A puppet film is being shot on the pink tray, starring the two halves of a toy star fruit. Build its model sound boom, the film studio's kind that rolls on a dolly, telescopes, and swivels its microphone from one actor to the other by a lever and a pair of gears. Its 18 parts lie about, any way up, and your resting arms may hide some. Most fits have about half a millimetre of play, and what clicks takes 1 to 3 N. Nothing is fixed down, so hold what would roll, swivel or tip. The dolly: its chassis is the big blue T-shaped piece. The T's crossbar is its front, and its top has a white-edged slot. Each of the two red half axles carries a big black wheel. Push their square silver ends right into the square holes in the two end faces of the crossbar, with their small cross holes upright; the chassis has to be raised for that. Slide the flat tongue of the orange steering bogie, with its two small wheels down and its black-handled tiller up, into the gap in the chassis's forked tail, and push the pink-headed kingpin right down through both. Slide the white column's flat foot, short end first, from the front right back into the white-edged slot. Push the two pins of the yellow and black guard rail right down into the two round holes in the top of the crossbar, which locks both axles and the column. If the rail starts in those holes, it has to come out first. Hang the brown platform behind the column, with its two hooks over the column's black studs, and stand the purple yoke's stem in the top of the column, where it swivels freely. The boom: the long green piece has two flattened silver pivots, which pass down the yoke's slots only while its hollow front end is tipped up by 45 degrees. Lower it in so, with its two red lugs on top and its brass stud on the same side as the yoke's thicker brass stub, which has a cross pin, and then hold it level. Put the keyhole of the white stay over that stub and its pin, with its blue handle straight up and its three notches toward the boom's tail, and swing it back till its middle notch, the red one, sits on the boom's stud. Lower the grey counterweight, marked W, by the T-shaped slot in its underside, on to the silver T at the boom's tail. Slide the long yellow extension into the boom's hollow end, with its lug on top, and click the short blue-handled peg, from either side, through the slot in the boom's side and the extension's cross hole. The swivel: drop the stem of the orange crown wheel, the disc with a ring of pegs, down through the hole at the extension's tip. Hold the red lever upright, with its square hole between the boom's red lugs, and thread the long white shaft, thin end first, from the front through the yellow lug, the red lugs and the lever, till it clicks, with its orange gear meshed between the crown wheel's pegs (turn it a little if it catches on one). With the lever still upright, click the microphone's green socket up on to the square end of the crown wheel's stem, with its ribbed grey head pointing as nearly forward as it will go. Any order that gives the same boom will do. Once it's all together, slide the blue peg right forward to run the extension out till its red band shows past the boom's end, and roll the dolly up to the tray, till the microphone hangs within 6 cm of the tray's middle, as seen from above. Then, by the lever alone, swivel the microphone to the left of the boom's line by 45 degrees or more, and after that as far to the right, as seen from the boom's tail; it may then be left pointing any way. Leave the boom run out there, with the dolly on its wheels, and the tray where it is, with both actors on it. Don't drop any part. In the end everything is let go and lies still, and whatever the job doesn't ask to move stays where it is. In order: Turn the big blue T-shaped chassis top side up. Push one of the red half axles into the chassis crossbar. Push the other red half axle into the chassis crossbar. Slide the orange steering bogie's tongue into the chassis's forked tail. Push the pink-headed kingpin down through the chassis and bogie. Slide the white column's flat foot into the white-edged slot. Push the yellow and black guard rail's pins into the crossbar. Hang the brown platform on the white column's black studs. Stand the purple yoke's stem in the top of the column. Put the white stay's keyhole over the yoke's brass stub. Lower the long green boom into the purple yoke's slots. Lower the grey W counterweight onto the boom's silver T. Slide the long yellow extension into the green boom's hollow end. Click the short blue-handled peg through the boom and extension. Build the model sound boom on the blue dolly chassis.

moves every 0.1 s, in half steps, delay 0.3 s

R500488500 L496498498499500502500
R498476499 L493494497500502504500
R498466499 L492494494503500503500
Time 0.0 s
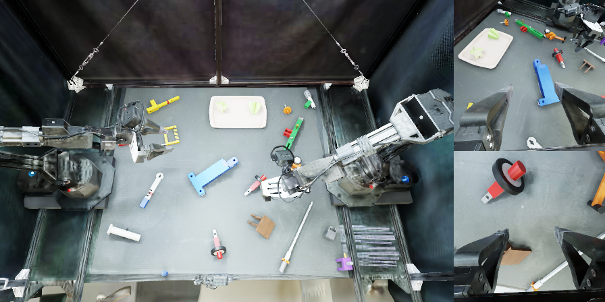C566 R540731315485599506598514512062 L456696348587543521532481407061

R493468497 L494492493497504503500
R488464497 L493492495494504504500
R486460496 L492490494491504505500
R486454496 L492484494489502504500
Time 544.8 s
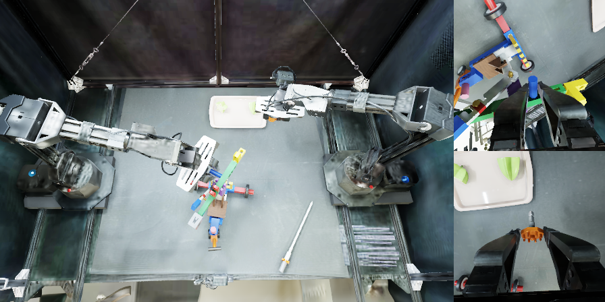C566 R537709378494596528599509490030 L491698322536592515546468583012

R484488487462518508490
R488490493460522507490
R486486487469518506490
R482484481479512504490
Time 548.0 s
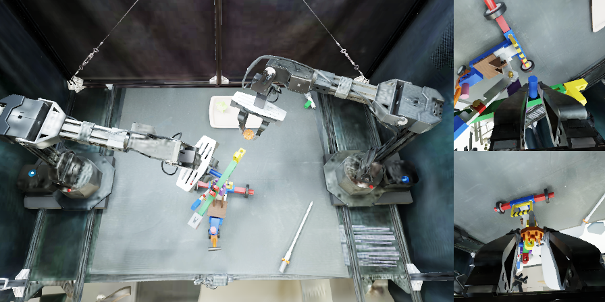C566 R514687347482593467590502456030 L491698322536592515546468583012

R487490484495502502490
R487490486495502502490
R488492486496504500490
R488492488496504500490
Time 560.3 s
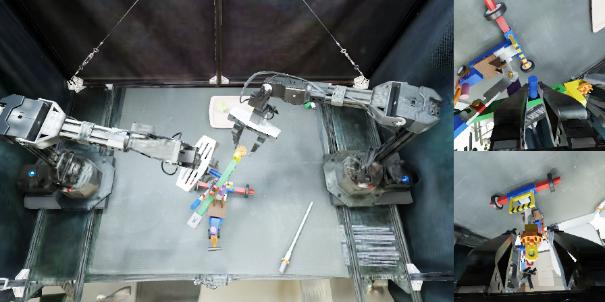C566 R511697339475587458585499447039 L491698322536592515546468583012

R497496501500502500472
R497496501501500503472
R497496501501516503490
R499498502501532503490
R503502497500540500490
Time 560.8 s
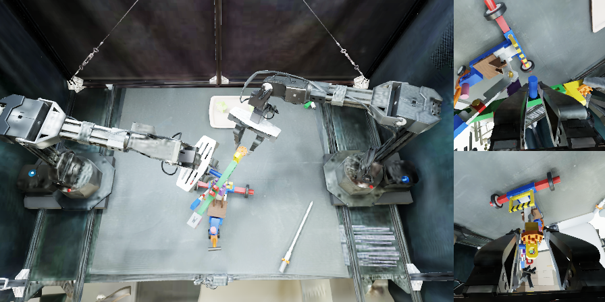C566 R511696339475587457585499447029 L491698322536592515546468583012

R504506495500540500490
R504508495502540501490
R503508497502540501490
R504512495502540501490
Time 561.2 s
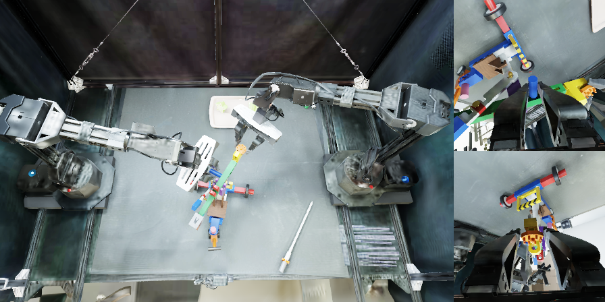C566 R510694340466586463573500432029 L491698322536592516546468583012

R504510495502538501490
R505512493502538501490
R506512496503540499490
R504512495503538499490
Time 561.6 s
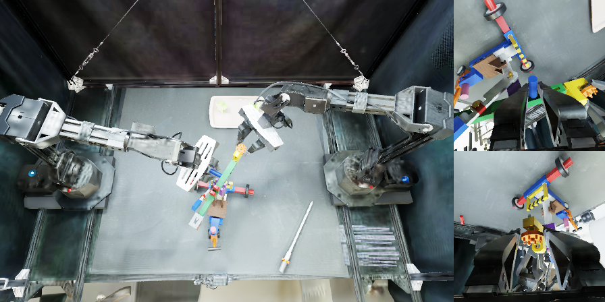C566 R510694340457586472556501417029 L491698322536592516546468583012

R506514496503538499490
R504514495503522499490
R504516495503508499490
R505516498
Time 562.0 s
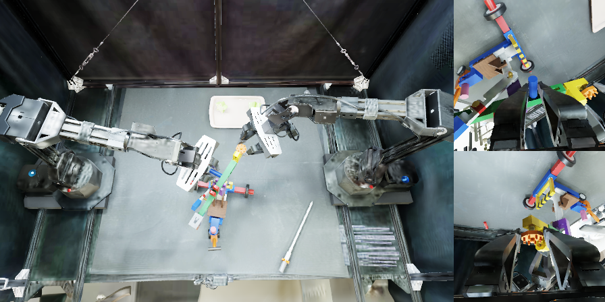C566 R510694340450585486529501404029 L491698322536592516546468583012

R506516496
R504514495
R504514495
R503514497
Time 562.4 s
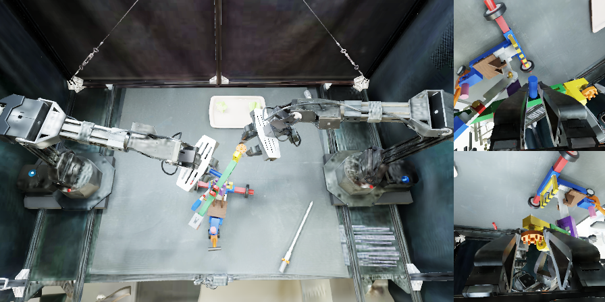C566 R510694340448585491522502402029 L491698322536592515546468583012

R503510497
R503508499
R501506498
R500506500
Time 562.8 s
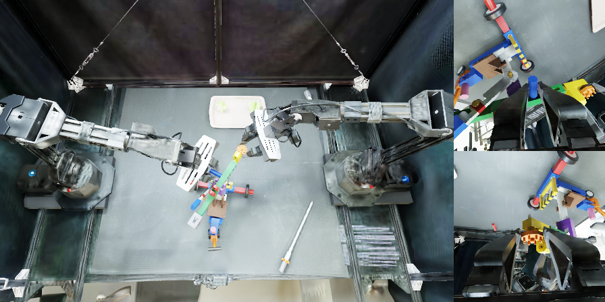C566 R510695339448585491522503402029 L491698322536592515546468583012

R500504500
hold
hold
hold
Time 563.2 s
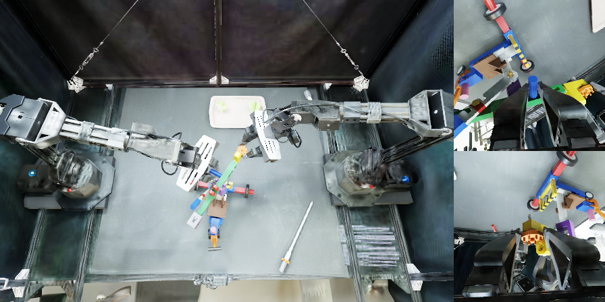C566 R511695339449586491522502402029 L491698322536592515546468583012

R500502500
R498504499
R500506500500500500514
R500504500500500500512
R500502500501500498511
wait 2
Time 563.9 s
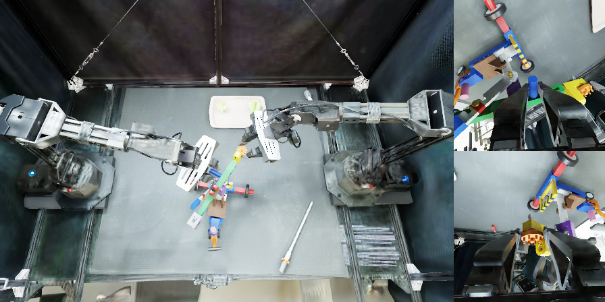C566 R510696339449586491522502402030 L491698322536592515546468583012

hold
R504488500
R511476500
R514464502
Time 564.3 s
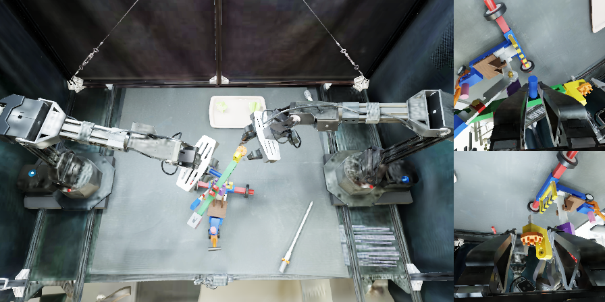C566 R511697339450586491522502402041 L491698322536592515546468583012

R513460506
R514460502
R518462499
R520464493
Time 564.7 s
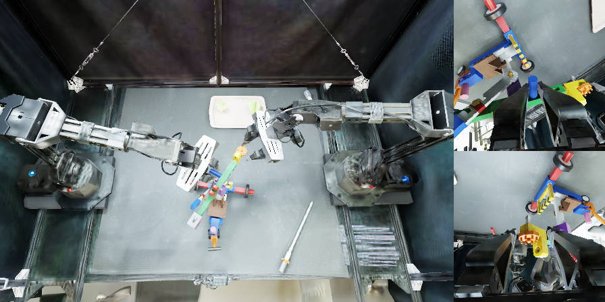C566 R513695339451587490523502403041 L491698322536592515546468583012

R515472496
R516484489501494503500
R519492480504486502500
R523494473506482502500
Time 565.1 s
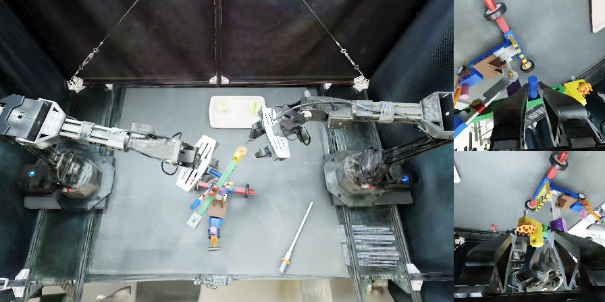C566 R516690338451586491522502402041 L491698322536592515546468583012

R525498472506482502500
R517498481504488502500
R517502481504488500500
R518504479506484501500
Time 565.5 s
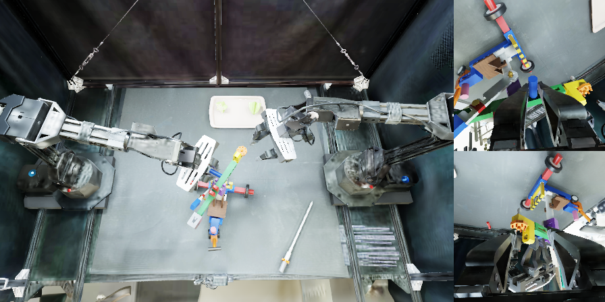C566 R519688335450586489529505404041 L491698322536592515546468583012

R521504472506480501500
R523506471507480499500
R522506475505484498500
R522508475505482498491
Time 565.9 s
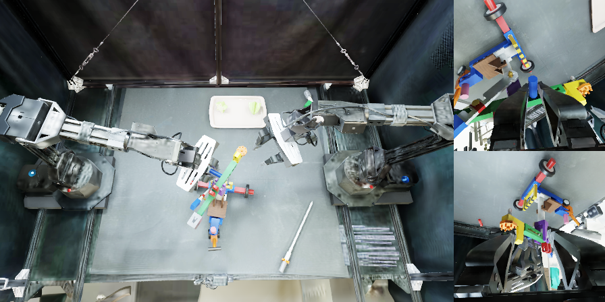C566 R522688331451586487537507407041 L491698322536592515546468583012

R519508476506480501491
R521510472507480499494
R521510472507480499500
R517508475505482498500
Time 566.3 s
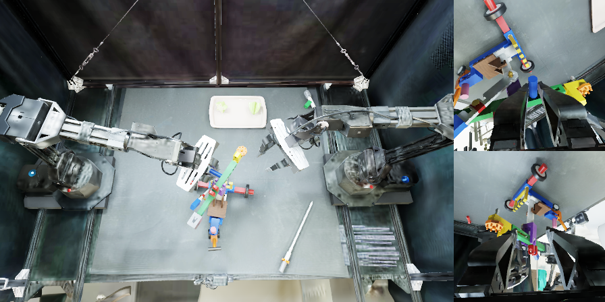C566 R524689327452587485545510411038 L491698322536592515546468583012

R517510477505482498500
R517510477505482498500
R518512473505480498500
R519514471507478499500
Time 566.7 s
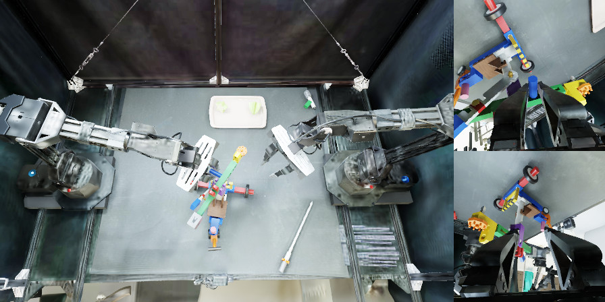C566 R527690322455588483555512418032 L491698322536592515546468583012

R513510480505482498500
R513512480505482498500
R514512478506482496500
R516518472506478496500
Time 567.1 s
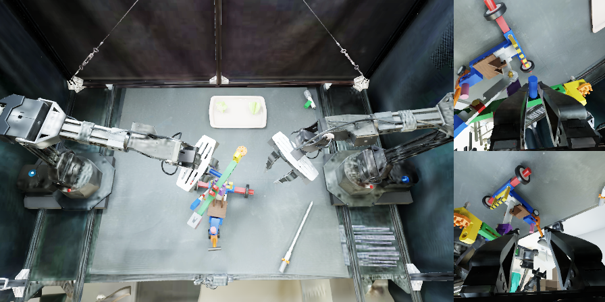C566 R530692318458588480564514425032 L491698322536592515546468583012

R515518470506478496500
R511516481504484495500
R510514482510476498500
R508514486514466497500
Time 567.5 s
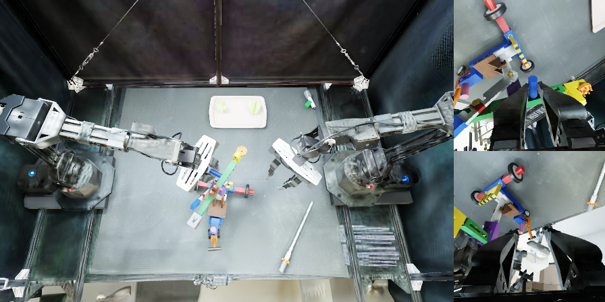C566 R532694313461590478574516434032 L491698322536592515546468583012

R507512483516460498500
R505508485517458501500
R502504486516458503500
R500502485516456503500
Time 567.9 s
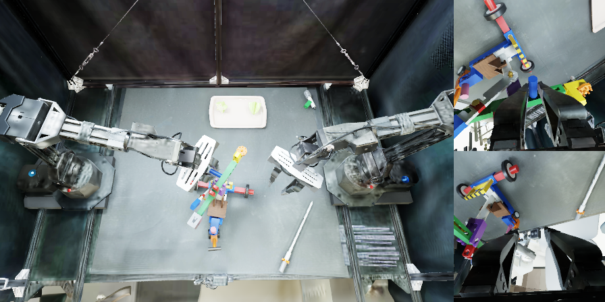C566 R534696310467592478584518448032 L491698322536592515546468583012

R500502485516456503500
R499502487514458502500
R498500490510472502500
R497498492508474501500
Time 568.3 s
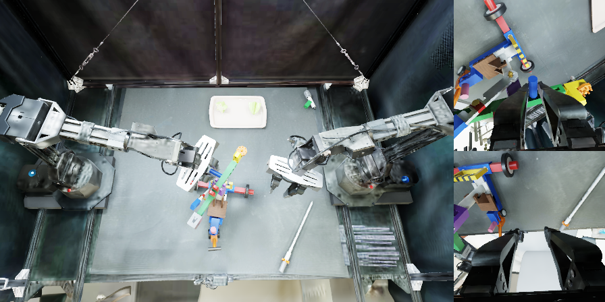C566 R536698307472594479594522474032 L491698322536592515546468583012

R497498492510472502500
R498500490510472502500
R498500490507472503500
R497498492507470503500
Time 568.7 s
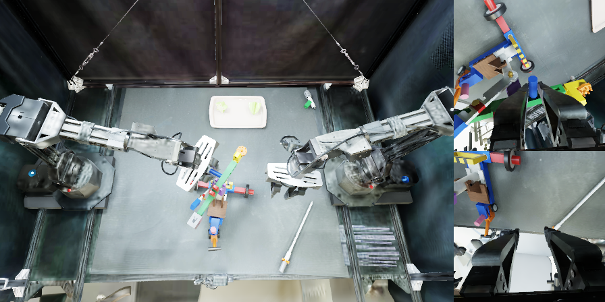C566 R536699306475595480597523492032 L491698322536592515546468583012

R497498492508470501500
R496498494506480501500
R495496491506480502500
R497498492507476503500
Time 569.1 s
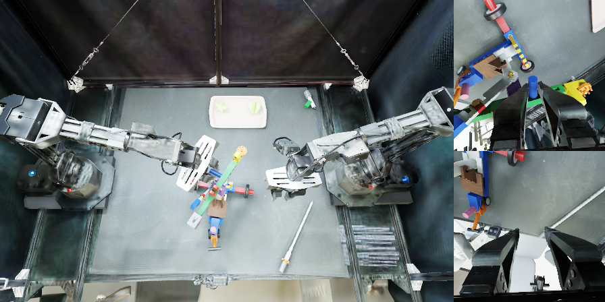C566 R537700304479596480596524512032 L491698322536592515546468583012

R498498490507472503500
R496498494506480502500
R494496493506480502500
R495498491507476503500
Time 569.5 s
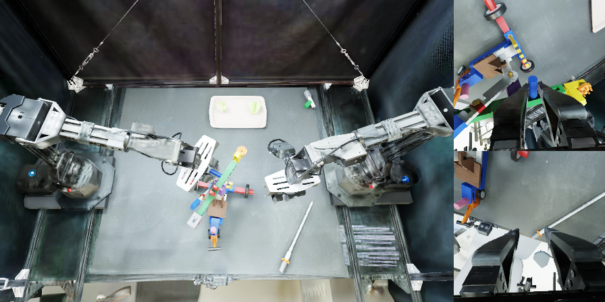C566 R537701303482597481594523526032 L491698322536592515546468583012

R498500490508472501500
R496498494506480502500
R493494497503490503500
R494492499
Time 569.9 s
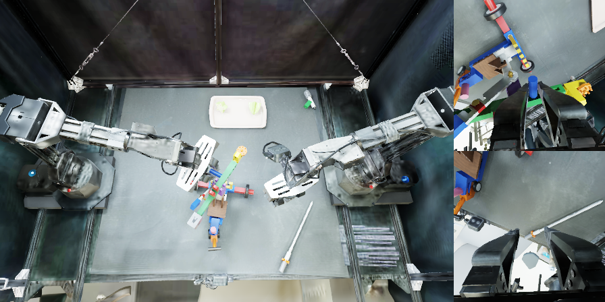C566 R537702302484597483589521540032 L491698322536592515546468583012

R494494499
R494492499
R494494499
R494494499
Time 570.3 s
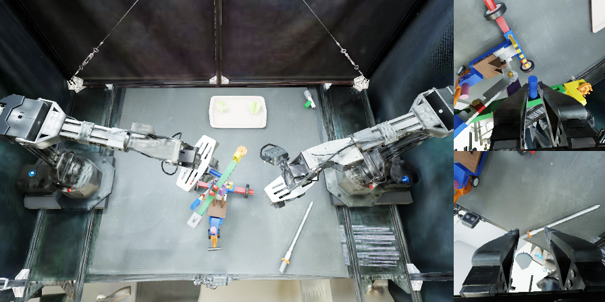C566 R537702301485598484587521545032 L491698322536592515546468583012

R497498501
hold
hold
hold
hold
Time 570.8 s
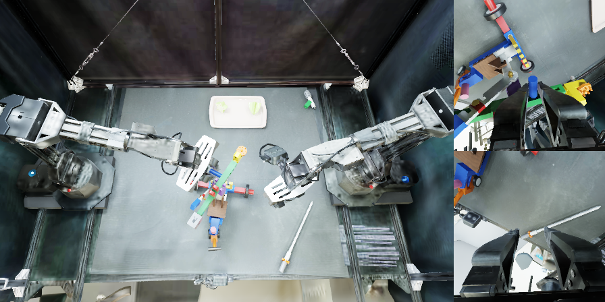C566 R537701301484597484586522546032 L491698322536592515546468583012

R500502496503484499500
R503504488507468499500
R504508486510458498500
R505510485510456498500
R505510485510456498500
R506510487510456498500
R505508485510456498500
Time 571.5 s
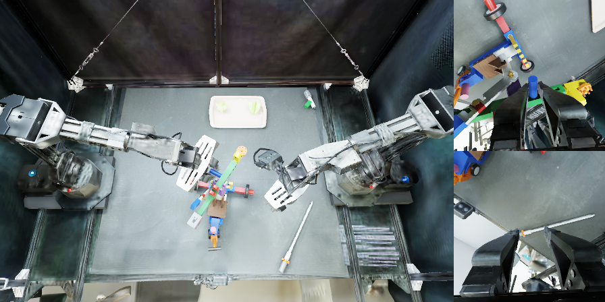C566 R537702300487598485578520560032 L491698322536592515546468583012

R505508485510456498500
R505508485510458498500
R505508485508456497500
R505510485509456495500
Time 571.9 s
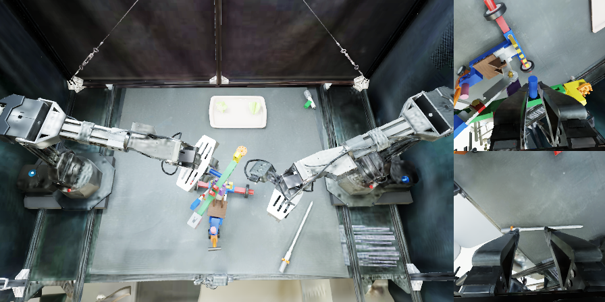C566 R537703298491599487558515580032 L491698322536592515546468583012

R506510487509456495500
R504508486508456497500
R504508486506456496500
R505508485506456496500
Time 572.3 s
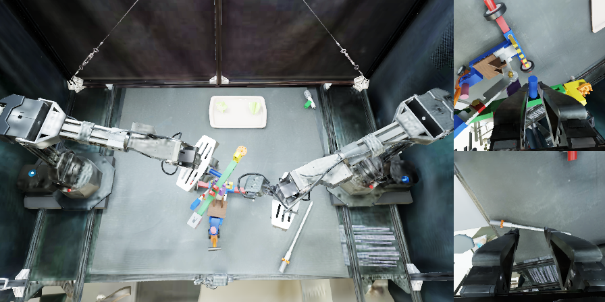C566 R537705295497600492530509595032 L491698322536592515546468583012

R504508486506458496500
R505508485506456496500
R505508485507456494500
R505508485507456494500
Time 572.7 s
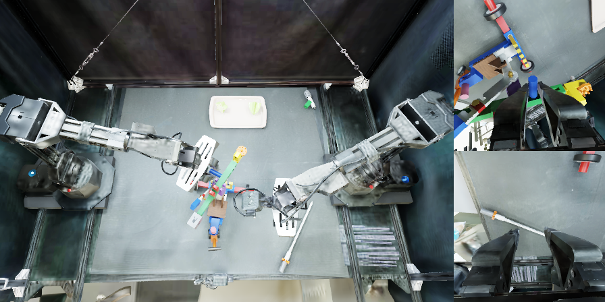C566 R538707293500600495503505600032 L491698322536592515546468583012

R505508485505456493500
R506510481505464493500
R506514476504470495500
R506516472502474494500
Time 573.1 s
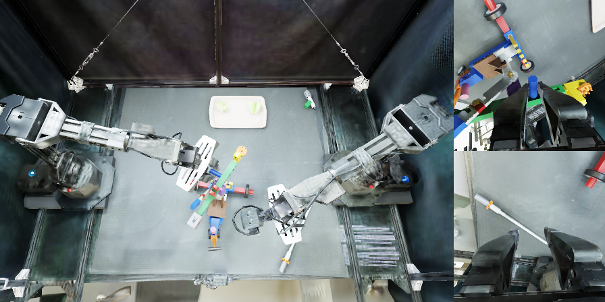C566 R538708290504600500475501597032 L491698322536592515546468583012

R506512476502480494500
R505512478502484494500
R507514475502484494500
R507516473502480494500
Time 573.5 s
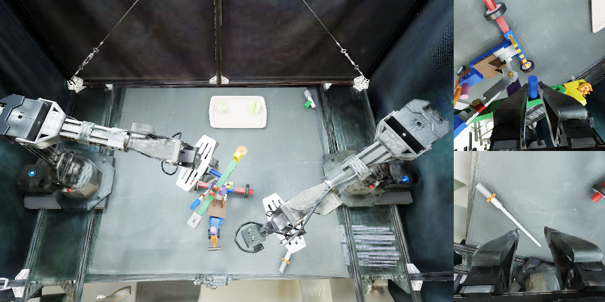C566 R539711286507600503456500590032 L491698322536592515546468583012

R508516471502480494500
R506510476502484496500
R506510476502486496500
R507512475502484496500
